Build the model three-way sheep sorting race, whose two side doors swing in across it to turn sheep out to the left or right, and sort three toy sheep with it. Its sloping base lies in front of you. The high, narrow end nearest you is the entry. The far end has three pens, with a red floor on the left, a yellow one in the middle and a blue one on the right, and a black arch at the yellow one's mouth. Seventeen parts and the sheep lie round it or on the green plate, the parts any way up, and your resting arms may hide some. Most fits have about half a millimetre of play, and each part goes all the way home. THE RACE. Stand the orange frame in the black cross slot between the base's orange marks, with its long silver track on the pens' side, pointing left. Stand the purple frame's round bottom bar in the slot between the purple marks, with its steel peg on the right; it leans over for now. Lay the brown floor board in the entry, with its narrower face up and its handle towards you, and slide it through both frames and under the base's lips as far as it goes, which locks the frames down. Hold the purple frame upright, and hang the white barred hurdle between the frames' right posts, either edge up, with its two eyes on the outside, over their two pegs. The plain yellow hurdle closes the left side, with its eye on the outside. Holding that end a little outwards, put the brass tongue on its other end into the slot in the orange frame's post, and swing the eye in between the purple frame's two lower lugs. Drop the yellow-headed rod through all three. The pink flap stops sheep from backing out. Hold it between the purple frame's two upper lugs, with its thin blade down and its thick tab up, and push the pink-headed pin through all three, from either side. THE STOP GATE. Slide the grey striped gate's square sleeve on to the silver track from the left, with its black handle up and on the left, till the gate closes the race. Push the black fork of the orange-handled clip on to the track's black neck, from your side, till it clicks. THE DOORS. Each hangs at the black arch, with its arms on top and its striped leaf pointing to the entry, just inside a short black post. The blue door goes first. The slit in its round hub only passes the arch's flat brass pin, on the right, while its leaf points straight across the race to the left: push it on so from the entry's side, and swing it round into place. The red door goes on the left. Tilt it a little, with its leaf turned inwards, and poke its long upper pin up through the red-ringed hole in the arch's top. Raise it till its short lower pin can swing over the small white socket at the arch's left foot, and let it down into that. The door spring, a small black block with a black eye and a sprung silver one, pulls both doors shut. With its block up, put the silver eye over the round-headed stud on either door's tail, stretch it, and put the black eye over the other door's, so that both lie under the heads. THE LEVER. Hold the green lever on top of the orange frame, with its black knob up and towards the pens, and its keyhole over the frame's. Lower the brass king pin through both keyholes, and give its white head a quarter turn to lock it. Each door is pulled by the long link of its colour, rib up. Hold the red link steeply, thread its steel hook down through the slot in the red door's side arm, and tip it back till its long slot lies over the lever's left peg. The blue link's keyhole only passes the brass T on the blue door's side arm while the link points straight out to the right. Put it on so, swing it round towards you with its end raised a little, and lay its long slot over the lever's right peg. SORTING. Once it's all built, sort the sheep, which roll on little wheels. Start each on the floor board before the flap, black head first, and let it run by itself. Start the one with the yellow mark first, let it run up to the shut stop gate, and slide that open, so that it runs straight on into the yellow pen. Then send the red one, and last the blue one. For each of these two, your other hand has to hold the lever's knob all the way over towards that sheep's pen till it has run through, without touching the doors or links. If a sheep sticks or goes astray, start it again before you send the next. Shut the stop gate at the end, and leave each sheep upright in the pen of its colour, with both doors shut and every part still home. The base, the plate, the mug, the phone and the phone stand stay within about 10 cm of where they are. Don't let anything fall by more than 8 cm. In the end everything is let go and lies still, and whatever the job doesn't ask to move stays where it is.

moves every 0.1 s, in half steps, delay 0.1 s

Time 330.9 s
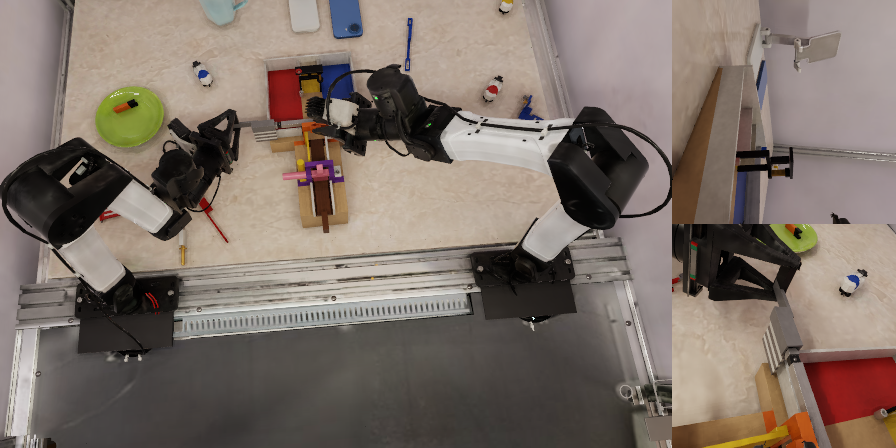C574 R489694355415547524514477596017 L449705366540514591499401516042

L511500498
L508500499
L508500499
L508500499
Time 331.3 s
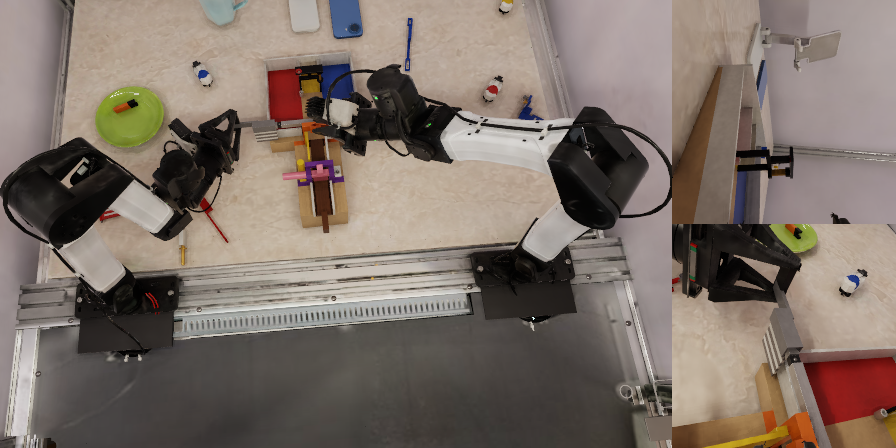C574 R489694355415547524514477596017 L449705366540513591499401515042

L506502499
L502502498
hold
hold
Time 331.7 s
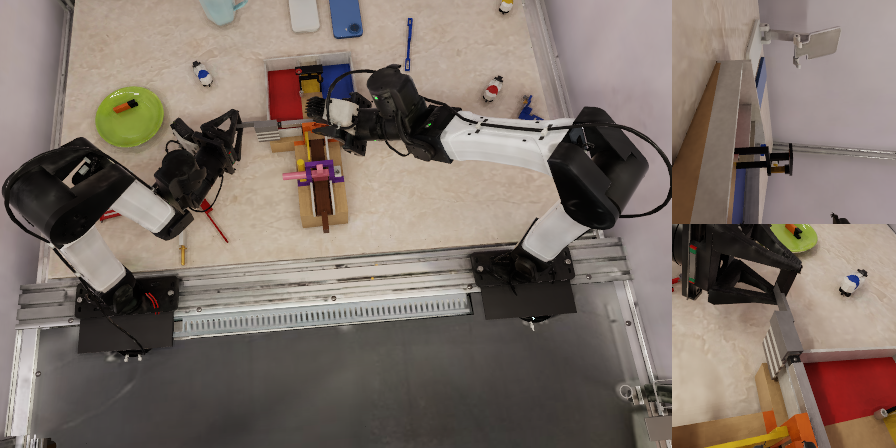C574 R489694355415547524514477596017 L450705366541513590499401515042

hold
L502502500
L506502501
L508502499
L508502501
L506502501
L506504501
L508504501
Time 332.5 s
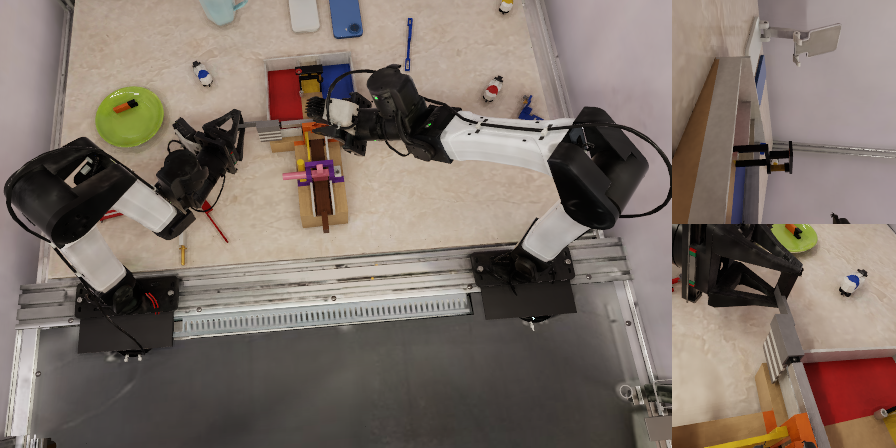C574 R489694355415547524514477596017 L451705366541513590499401515042

L510502502
L512502502
L512500502498500502490
L512502502
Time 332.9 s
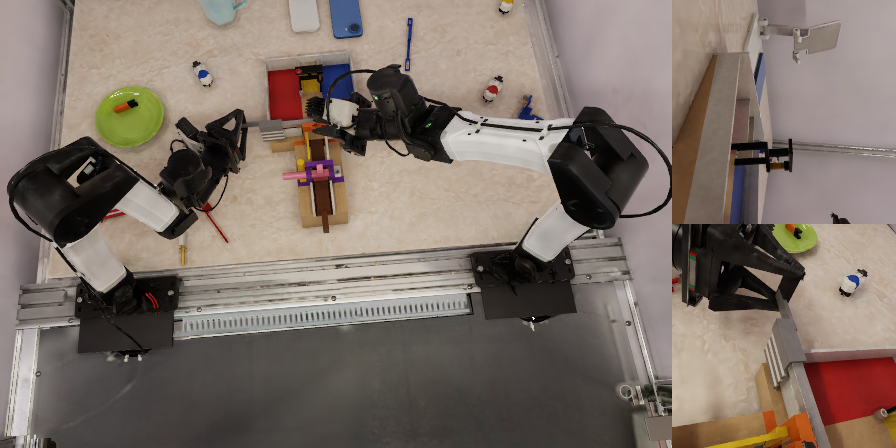C574 R489694355415547524514477596017 L453704366541513590499401515042

L512504502
L510500502
L510500502
L510502502
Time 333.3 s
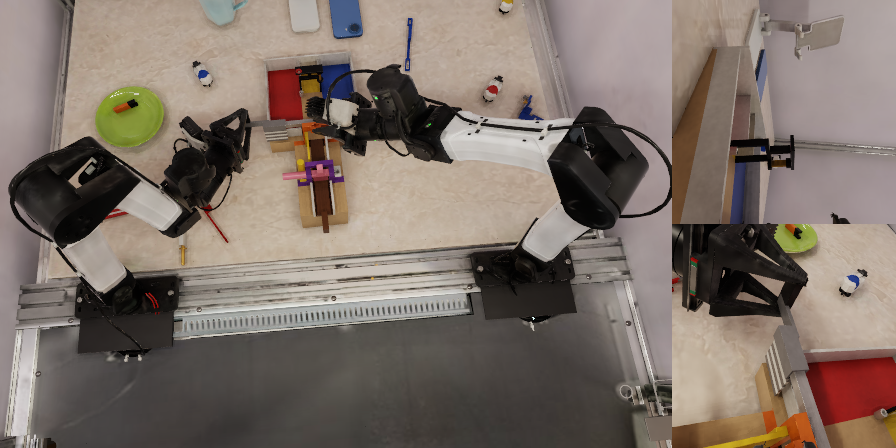C574 R489694355415547524514477596017 L455705367542514590500401515042

L512502502
L512502502
L514500503
L508500501
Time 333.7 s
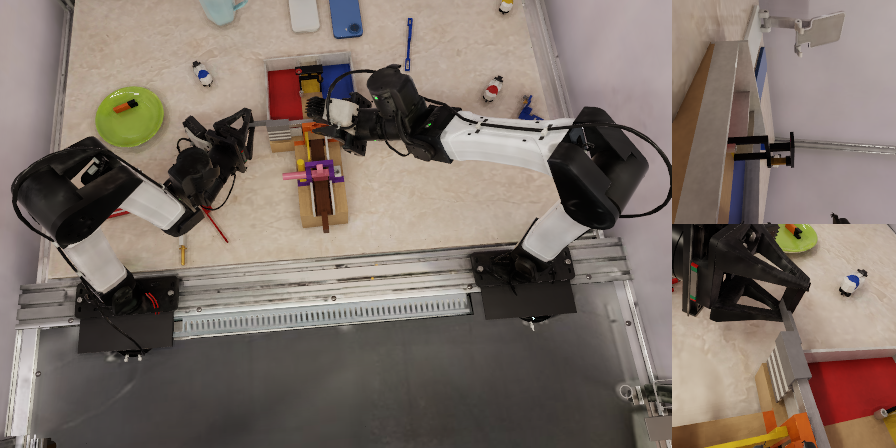C574 R489694355415547524514477596017 L457705367542514590500401515042

L504500501
hold
hold
hold
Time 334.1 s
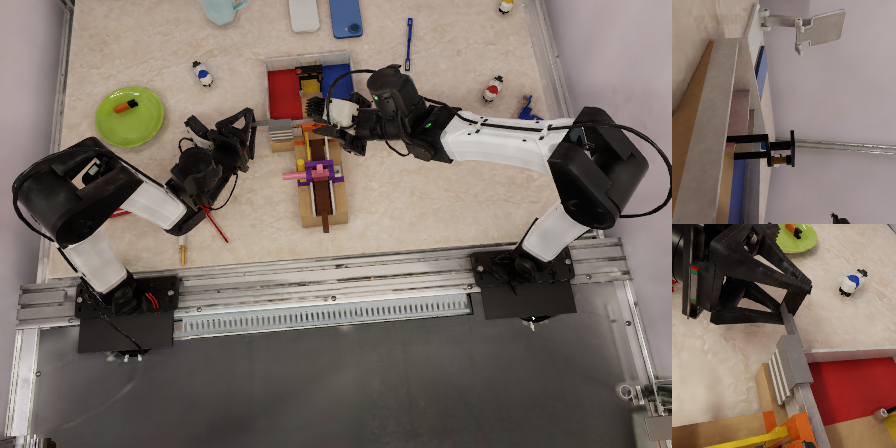C574 R489694355415547524514477596017 L457705367541514590500401516042

hold
L504500501
L506500501
L508500501
L506502501
L506502501
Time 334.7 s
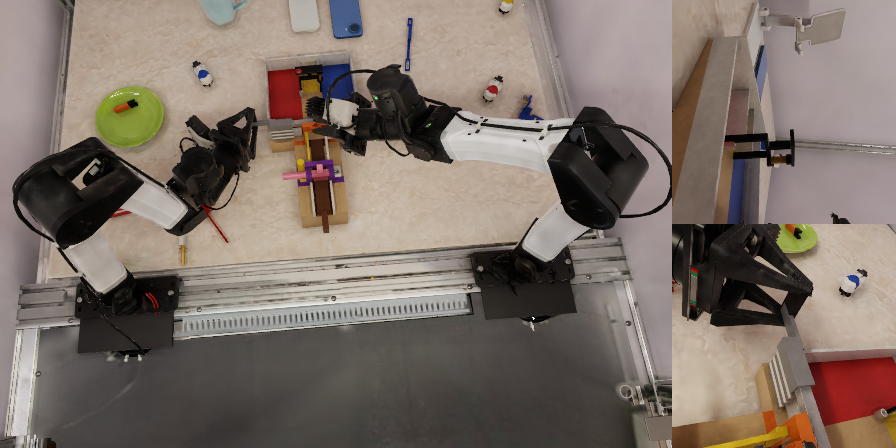C574 R489694355415547524514477596017 L458704367541514590500401516042

L506502501
L508502501
L508502501
L510504502
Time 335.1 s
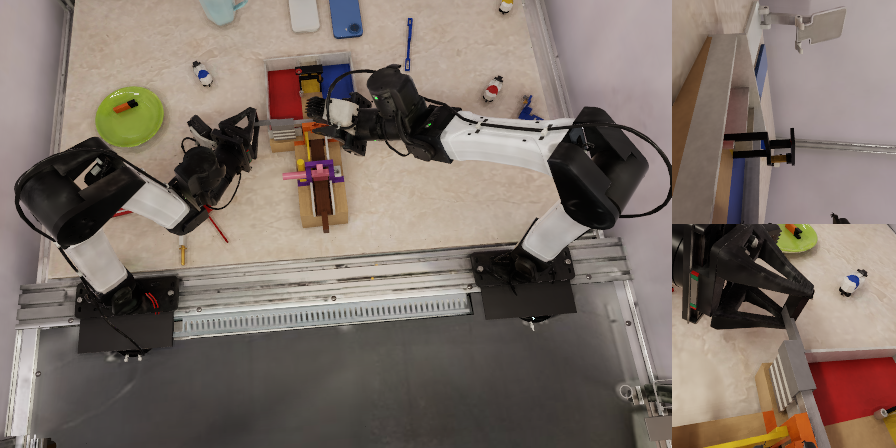C574 R489694355415547524514477596017 L459704367541514590501401515042

L512504502
L514504503
L516502503
L514504501
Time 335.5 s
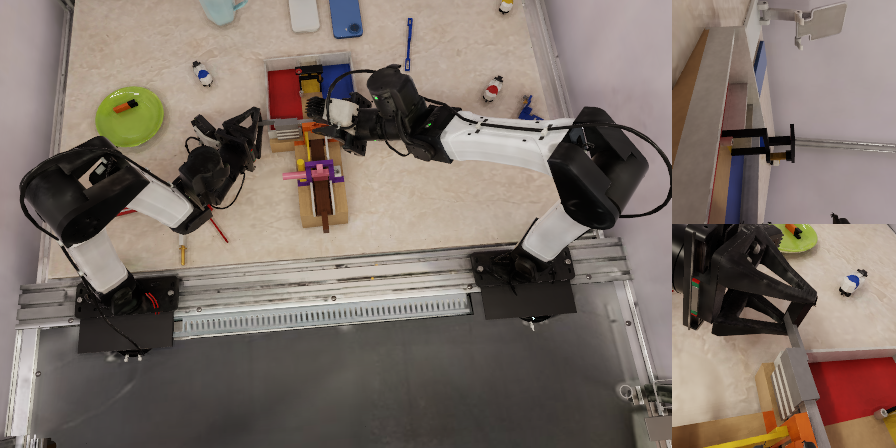C574 R489694355415547524514477596017 L461705367541514590500401515042

L514504501496498499490
L514504501
L514504503
L514504503
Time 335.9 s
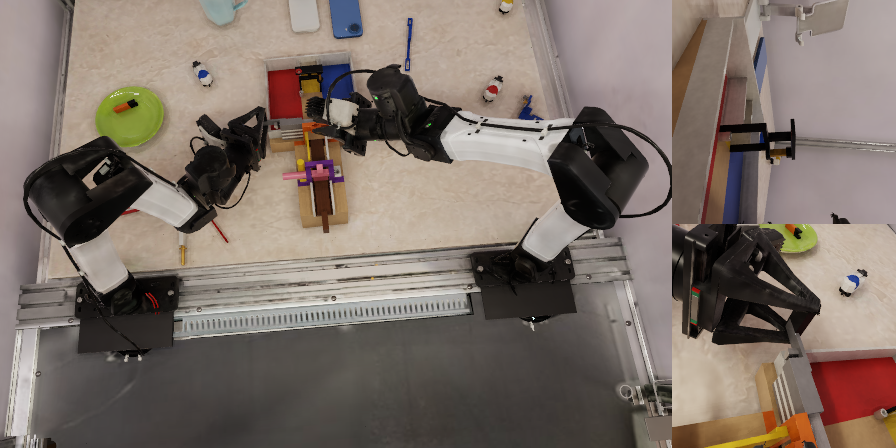C574 R489694355415547524514477596017 L464704367541515590501401516042

L514504503
L514506503
L514504503498498498490
L514504501
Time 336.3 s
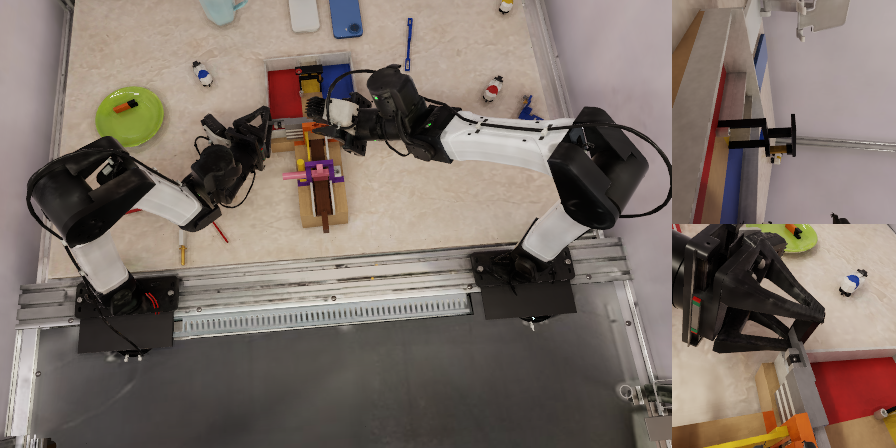C574 R489694355415547524514477596017 L466705368541515590501401516042

L516504501
L510504502
L506504501
hold
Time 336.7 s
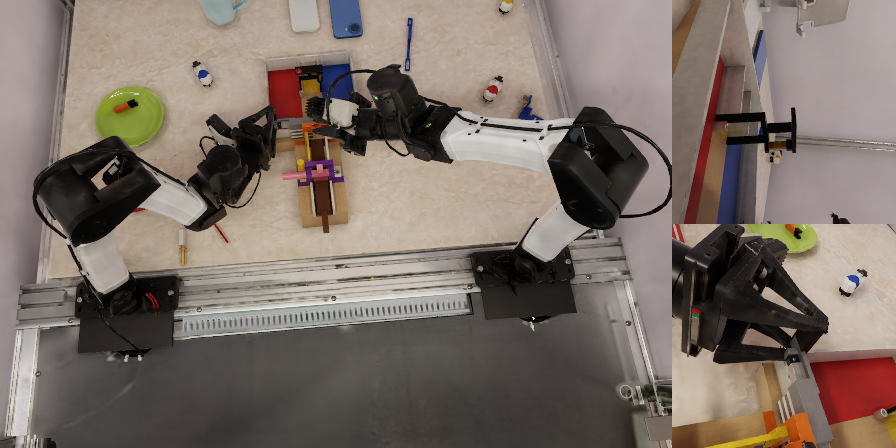C574 R489694355415547524514477596017 L468705368541515590500401516042

hold
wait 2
L502502500
L506502501
L506502501
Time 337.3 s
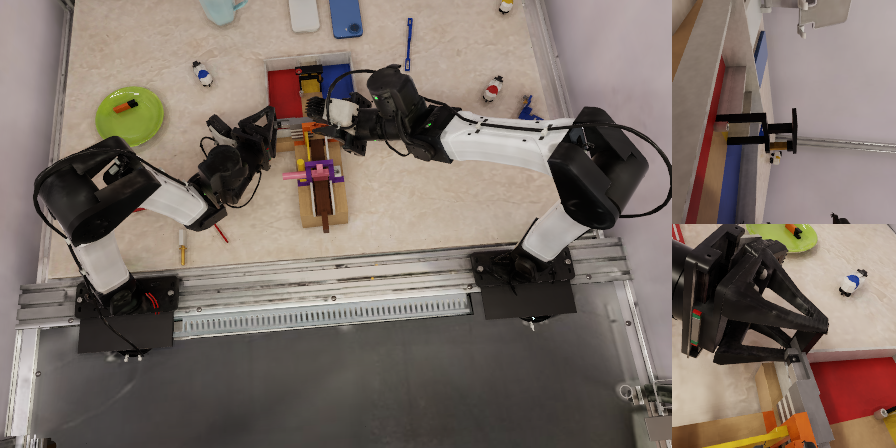C574 R489694355415547524514477596017 L468705368540515590500401516042

L506502501
L506502501
L506502501
L506502501
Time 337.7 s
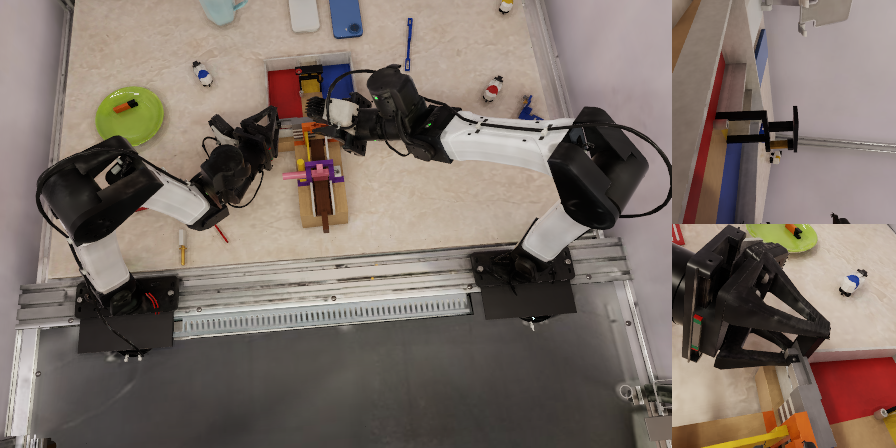C574 R489694355415547524514477596017 L469705368540515590499401517042

L506502501
L508502501
L512500502
L512502500
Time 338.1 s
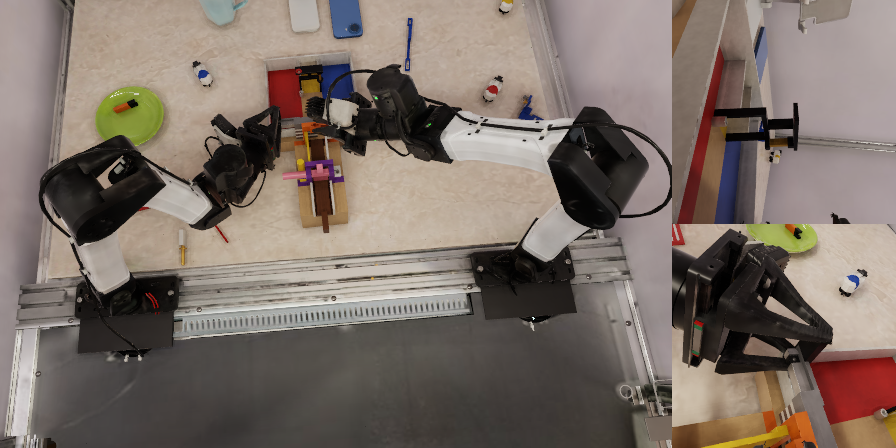C574 R489694355415547524514477596017 L471705368540515590499401516042

L514500501
L512502500
L514500503
L510502502
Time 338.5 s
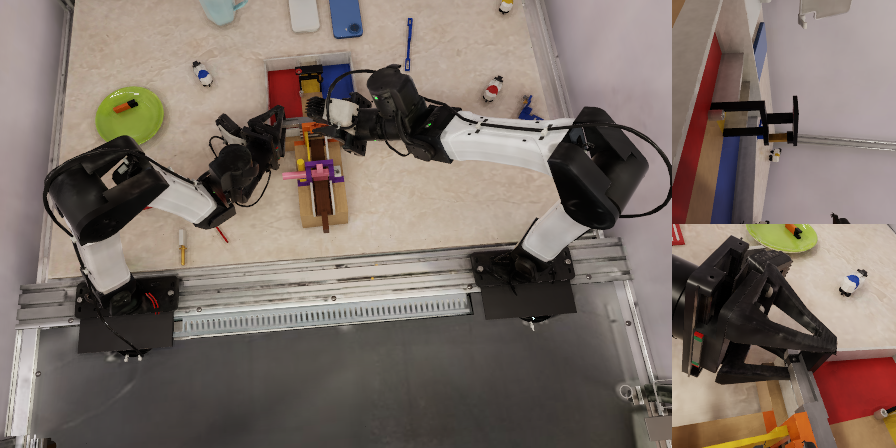C574 R489694355415547524514477596017 L473705368540515590499401516042

L508502501
L506500501
L506500501
L508500501
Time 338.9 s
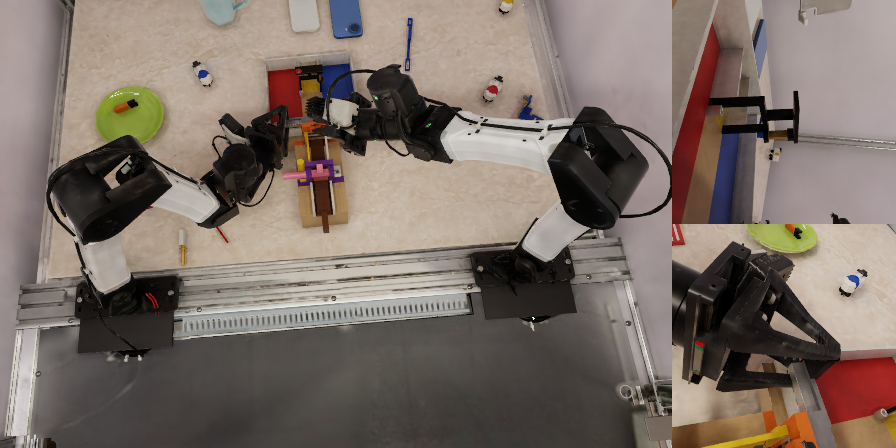C574 R489694355415547524514477596017 L474705368540515590500401517042

L508500501
L506500501
hold
hold
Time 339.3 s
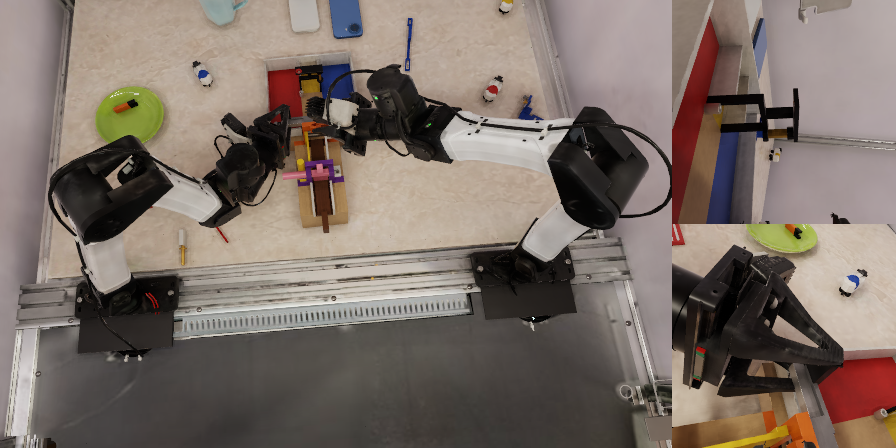C574 R489694355415547524514477596017 L475705369540515590500401517042

hold
L502500498500502498518
L502500498500502498518
L500500498500502498515
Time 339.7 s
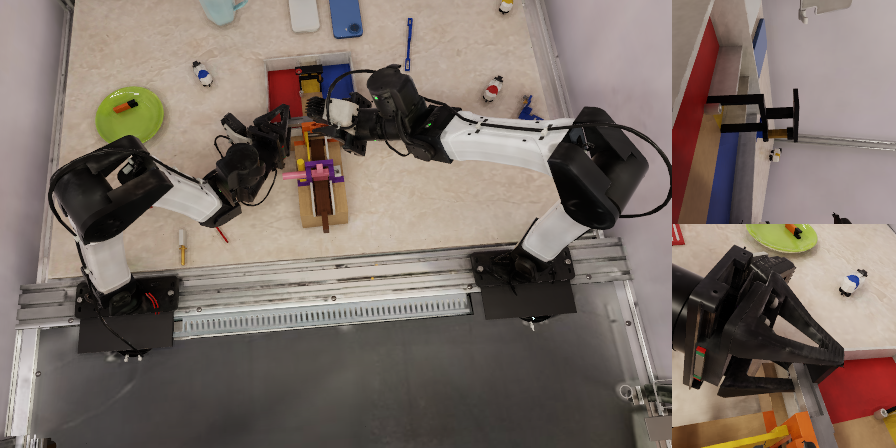C574 R489694355415547524514477596017 L475705369540515590499401517050

hold
hold
hold
L496502497
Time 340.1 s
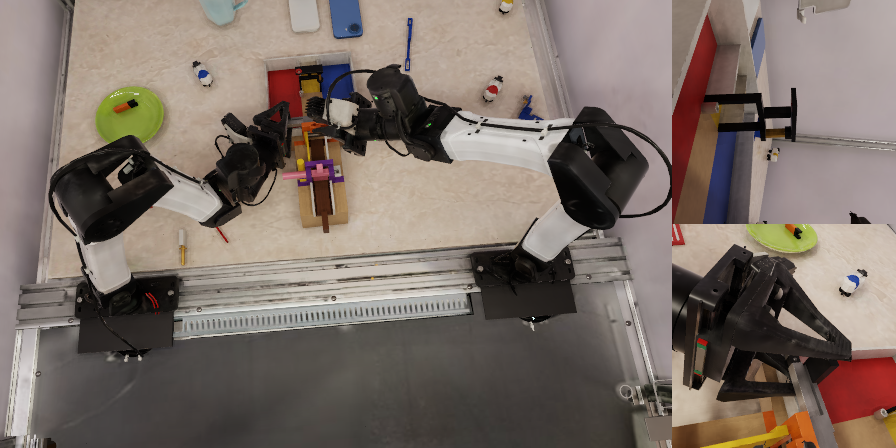C574 R489694355415547524514477596017 L475705369540514590499401516058

L495504495
L493504493
L492504488
L491504484
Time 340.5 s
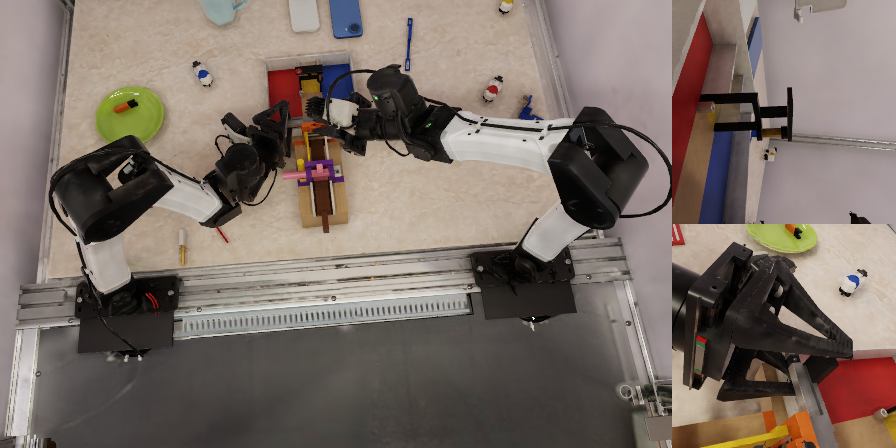C574 R489694355415547524514477596017 L475704369540514591498401516058

L489500480
L488496477500498502500
L486488477
L484480479
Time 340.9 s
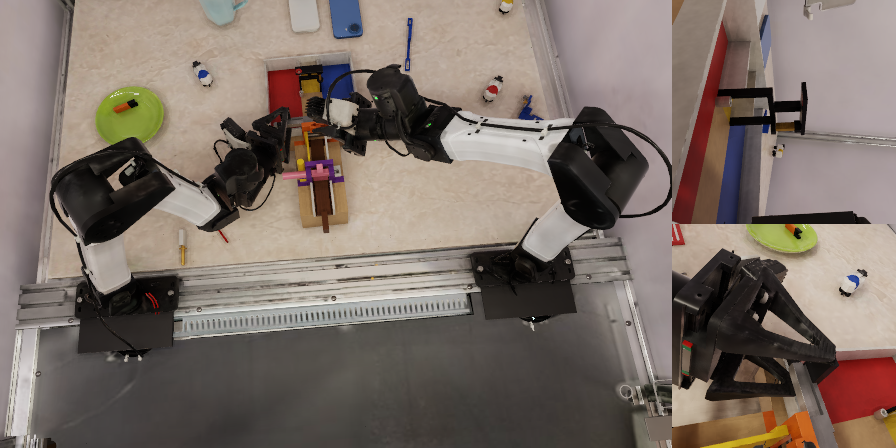C574 R489694355415547524514477596017 L475706366541516590500401517058

L478478478502494498500
L468482462500494500500
L461488444499494504500
L450476432500498510500
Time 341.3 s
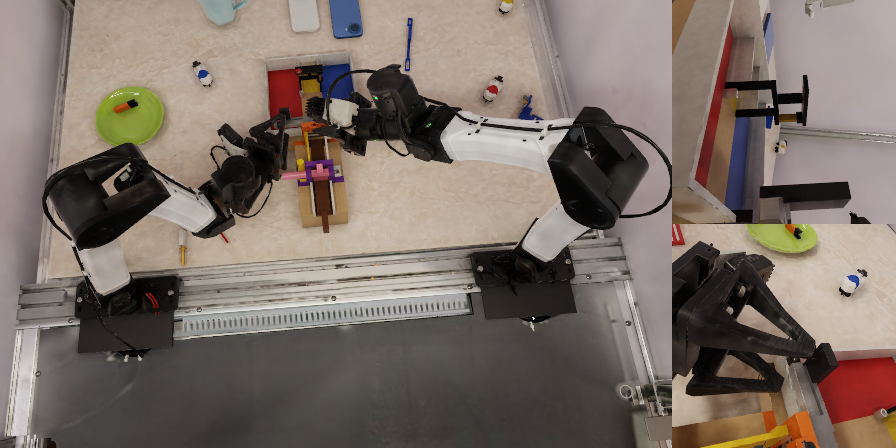C574 R489694355415547524514477596017 L473707361541517589501402518058

L442462430503500517500
L445468469507498530500
L454486506508496544500
L467518535505496560500
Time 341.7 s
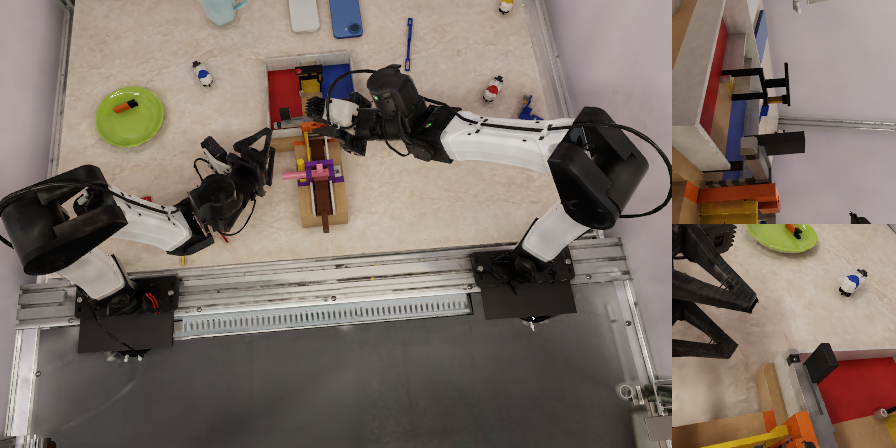C574 R489694355415547524514477596017 L468700352543516589505401515058

L471538548501496569500
L476530555501500569500
L480526553501504569500
L478532551499506571500
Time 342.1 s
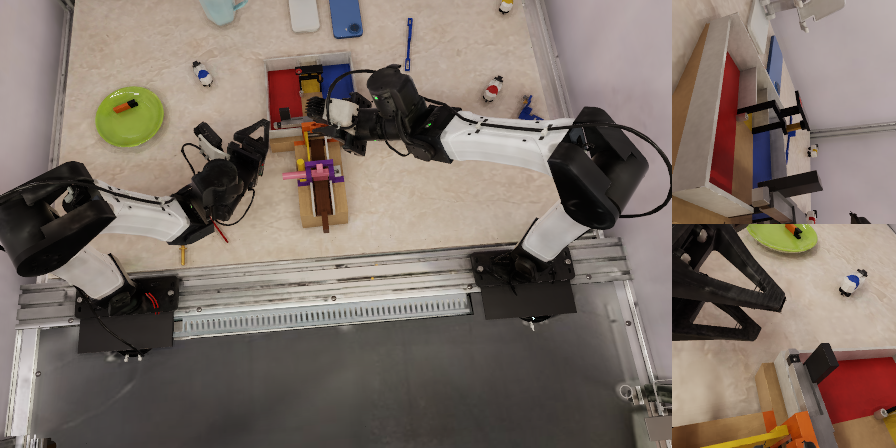C574 R489694355415547524514477596017 L464702359536524590529405513058

L475536548497508573500
L473538550495510572471
L469542549493512572471
L467542549491512572480
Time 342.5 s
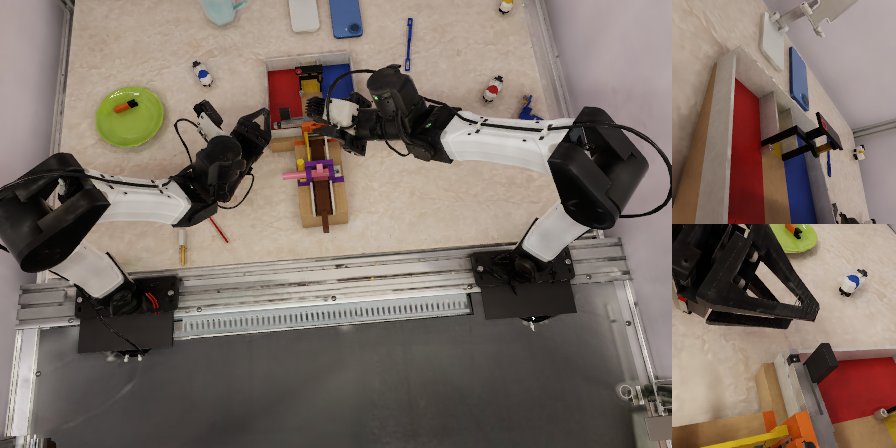C574 R489694355415547524514477596017 L462704367531532590554416511040

L465542548489514571500
L461540546487516571500
L457540547485518570500
L451540544483518570500
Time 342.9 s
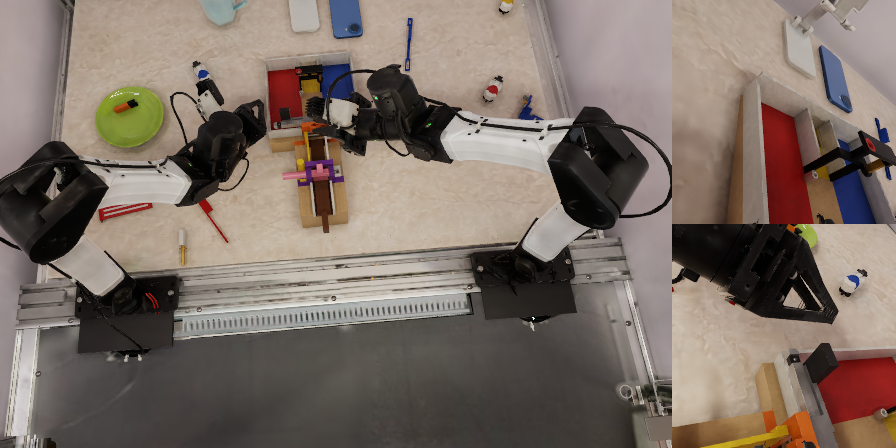C574 R489694355415547524514477596017 L458707375525542587575435510029

L450540542481520568500
L446538537479522567500
L443536534478524565500
L439534533476526563500
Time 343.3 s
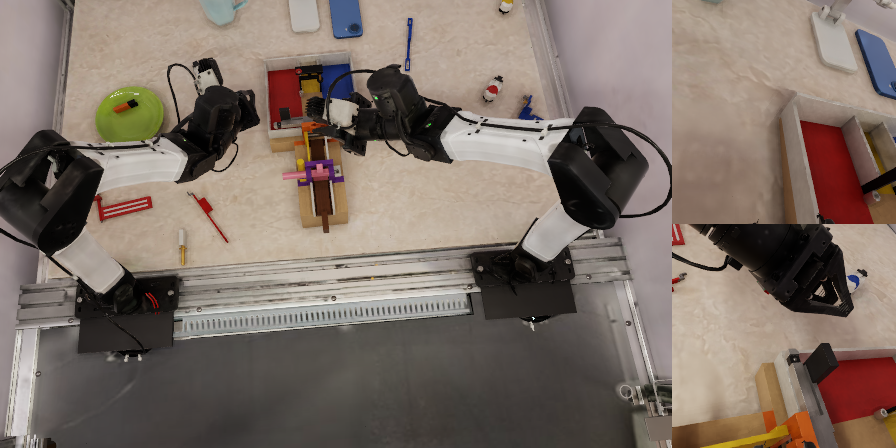C574 R489694355415547524514477596017 L451710384517554583592461506029

L437534531476528563500
L432534526473530560500
L431534522471530560500
L428530517469532557500
